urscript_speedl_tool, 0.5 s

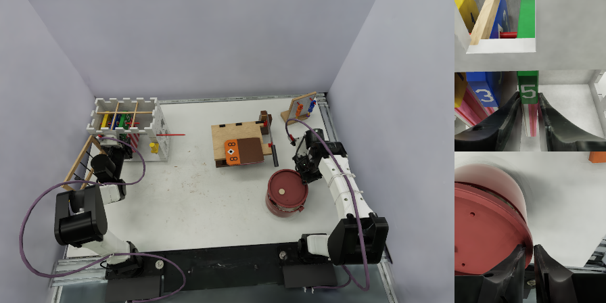R 282 851 356, 0 98 22, 96 -6 27, 7. L -411 837 528, 0 2 100, 100 1 0, 14. Camera 995, -1 87 49, 100 1 0

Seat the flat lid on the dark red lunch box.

speedl(in_tool([-0.024, -0.004, 0.018, 0.02, -0.07, 0.02]), a=5) # right
rq_move(255) # right
speedl(in_tool([0.000, 0.000, 0.000, 0.00, 0.00, 0.00]), a=5) # left
rq_move(255) # left
